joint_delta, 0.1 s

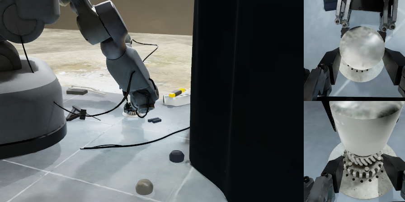R joints -39 67 -42 47 20 22 -30, 370 31 29, 18 82 -55, 98 -21 1, 52. L joints 23 -53 55 -70 -18 1 39, 372 38 89, -5 -61 -79, -100 8 -1, 52. Camera -125 -1197 530, 41 85 -32, 90 -43 0

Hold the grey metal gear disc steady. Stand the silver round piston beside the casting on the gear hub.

R500500500500500500500486 L503491502516501492499486
